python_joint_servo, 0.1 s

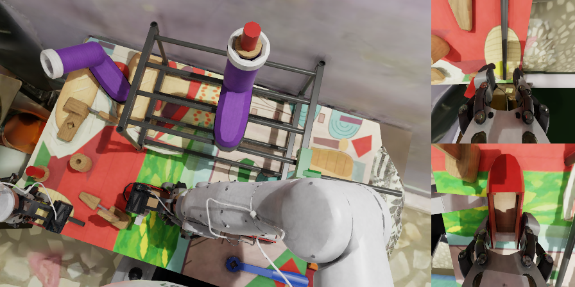R joints -175 108 119 -86 13 6 3, 235 137 22, -3 49 -87, 100 4 -1, 65. L joints 8 9 44 -119 88 -32 -21, 124 437 56, 0 0 -100, -100 7 0, 35. Camera 221 -5 960, 21 7 -98, 30 -95 0
right.servo_j([-3.048, 1.877, 2.085, -1.505, 0.226, 0.112, 0.051])
right.gripper.move(0.065)
left.servo_j([0.134, 0.149, 0.763, -2.069, 1.544, -0.551, -0.371])
left.gripper.move(0.035)

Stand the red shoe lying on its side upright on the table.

right.servo_j([-3.047, 1.877, 2.086, -1.505, 0.226, 0.113, 0.052])
right.gripper.move(0.029)
left.gripper.move(0.034)
